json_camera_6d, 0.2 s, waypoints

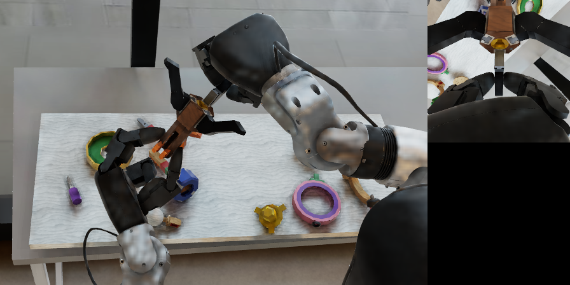R 18 -76 720, -19 33 92, -73 -67 9, 10, tips -18 91 121, -16 109 113, -53 60 56. L -57 1 713, 70 -70 14, -72 -69 8, 23, tips 2 67 127, 1 97 130, 42 40 58. Camera 780, 14 -61 -78
{"right": {"position": [0.018, -0.076, 0.720], "rotation": [-0.652, 0.661, -0.372, -0.734, -0.673, 0.092], "gripper": 0.010, "thumb": [-0.018, 0.091, 0.121], "index": [-0.016, 0.109, 0.113], "middle": [-0.053, 0.060, 0.056]}, "left": {"position": [-0.057, 0.001, 0.713], "rotation": [-0.044, 0.160, 0.986, -0.715, -0.694, 0.081], "gripper": 0.023, "thumb": [0.002, 0.067, 0.127], "index": [0.001, 0.097, 0.130], "middle": [0.042, 0.040, 0.058]}}

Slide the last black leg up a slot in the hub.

{"right": {"position": [0.016, -0.073, 0.722], "rotation": [-0.661, 0.647, -0.379, -0.724, -0.683, 0.096], "gripper": 0.000, "thumb": [-0.018, 0.091, 0.121], "index": [-0.016, 0.109, 0.113], "middle": [-0.053, 0.060, 0.056]}, "left": {"position": [-0.057, 0.001, 0.713], "rotation": [-0.043, 0.156, 0.987, -0.721, -0.688, 0.077], "gripper": 0.000, "thumb": [0.002, 0.068, 0.127], "index": [0.002, 0.098, 0.131], "middle": [0.042, 0.040, 0.058]}}
